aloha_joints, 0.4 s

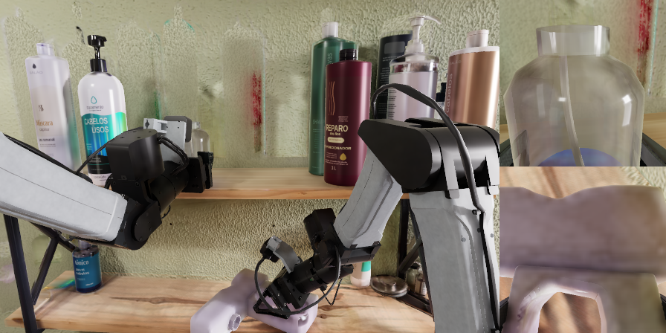R joints 12 108 48 10 -37 -35, 379 -43 40, 38 70 -61, 88 -48 -1, 87. L joints -20 72 37 47 -5 1, 392 104 340, 95 -25 21, -25 -97 -1, 68. Camera -229 9 438, 98 -3 -19, -3 -100 -2
[-0.345, 1.261, 0.651, 0.820, -0.085, 0.022, 0.69, 0.218, 1.881, 0.836, 0.178, -0.646, -0.607, 0.89]

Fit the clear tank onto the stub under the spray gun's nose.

[-0.345, 1.261, 0.651, 0.820, -0.086, 0.022, 0.26, 0.131, 1.925, 0.939, -0.003, -0.771, -0.813, 0.48]
